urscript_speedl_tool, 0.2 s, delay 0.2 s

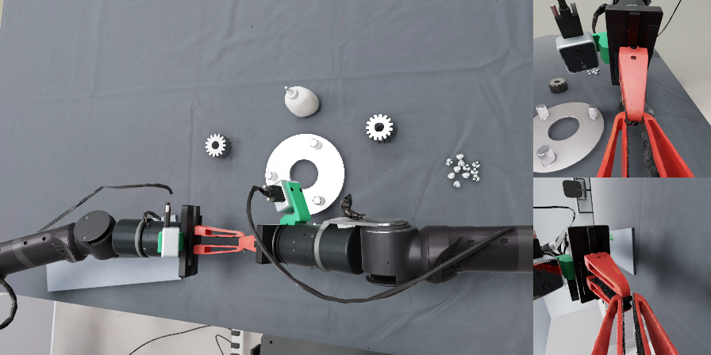R -262 595 -41, -93 37 3, 37 93 -1, 8. L -282 599 -38, 99 15 -3, -2 -1 -100, 11. Camera 703, -36 93 9, 93 36 0

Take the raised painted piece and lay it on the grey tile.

speedl(in_tool([0.003, -0.004, 0.001, 0.01, 0.01, -0.02]), a=5) # right
rq_move(208) # right
speedl(in_tool([-0.001, -0.002, -0.002, 0.04, 0.00, 0.00]), a=5) # left
rq_move(255) # left
